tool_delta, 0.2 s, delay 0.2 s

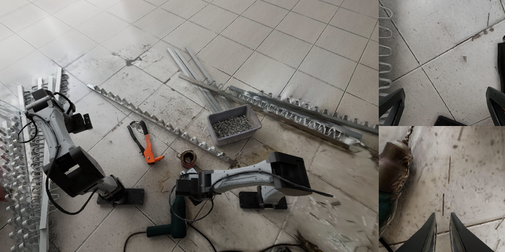R 33 875 171, -8 99 10, 80 0 60, 20. L -469 719 393, -10 97 22, 91 0 41, 97. Camera 911, 0 87 50, 100 0 0

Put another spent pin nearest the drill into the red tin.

R500502515498504504501 L500500500500500500501
